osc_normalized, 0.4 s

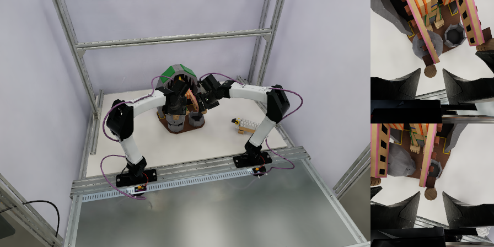R 274 -101 170, 62 23 -75, 35 -94 0, 60. L 253 62 175, 63 -17 -76, -26 -97 0, 60. Camera -687 178 999, 72 -13 -69, -18 -98 0

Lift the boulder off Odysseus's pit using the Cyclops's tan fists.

[-0.002, -0.002, 0.003, 0.000, 0.000, 0.000, -0.43, 0.001, -0.004, 0.002, 0.000, 0.000, 0.000, -0.44]
